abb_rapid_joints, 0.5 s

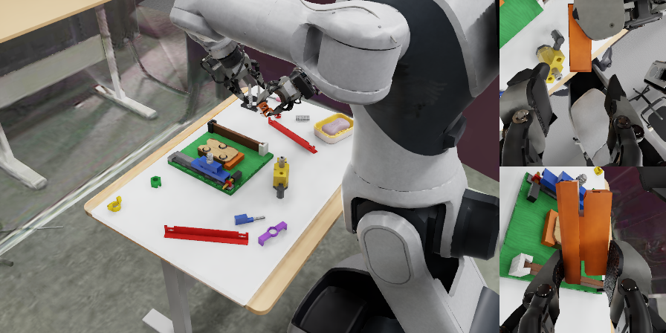R joints 6 -50 -66 -87 -55 25 -44, 380 -113 159, 27 91 -32, 72 3 69, 38. L joints -13 -89 33 -60 -58 5 -63, 384 -66 235, -35 -34 -88, -42 -78 47, 47. Camera -219 846 883, 43 -64 -64, -83 -56 0
T_ROB_R: MoveAbsJ [5.8,-50.0,-65.5,-87.1,-54.6,25.5,-44.3], vmax, fine, tool0;
T_ROB_R: g_MoveTo 38.2;
T_ROB_L: MoveAbsJ [-13.3,-89.0,33.5,-60.4,-58.5,5.0,-62.7], vmax, fine, tool0;
T_ROB_L: g_MoveTo 47.0;

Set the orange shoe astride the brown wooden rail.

T_ROB_R: MoveAbsJ [5.7,-50.0,-65.5,-87.0,-54.6,25.4,-44.3], vmax, fine, tool0;
T_ROB_R: g_MoveTo 0.0;
T_ROB_L: MoveAbsJ [-11.3,-89.9,34.0,-61.1,-57.6,5.0,-59.5], vmax, fine, tool0;
T_ROB_L: g_MoveTo 36.4;
